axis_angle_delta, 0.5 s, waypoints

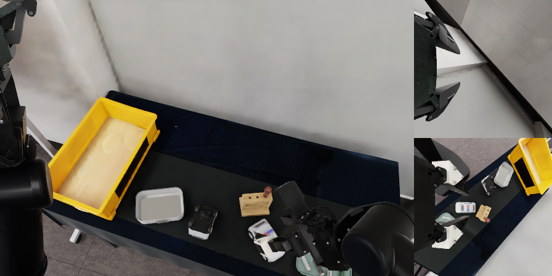R 462 -83 189, 27 26 -93, 74 -67 3, 83. L 415 382 952, 47 18 87, 64 -74 -19, 83. Camera 179 20 1058, 51 17 -84, 31 -95 0

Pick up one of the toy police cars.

right position: -3.7 -3.8 -2.3; rotation: -0.57 0.81 -0.08 7.5
